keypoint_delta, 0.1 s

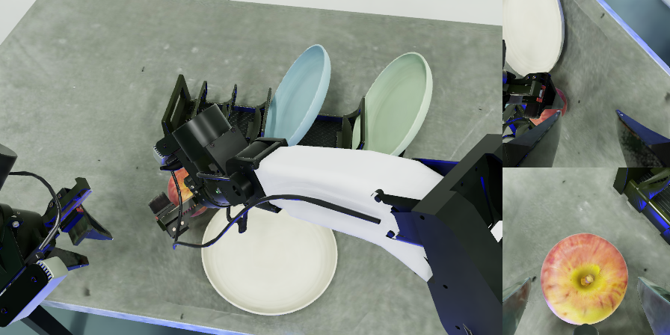R -88 570 373, -39 82 42, 73 0 68, 88. L -193 484 240, 47 83 30, -70 56 -44, 44. Camera 614, 0 80 60, 100 0 0

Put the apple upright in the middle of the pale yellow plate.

R496506504497498502498498502 L500500500497503498503497502
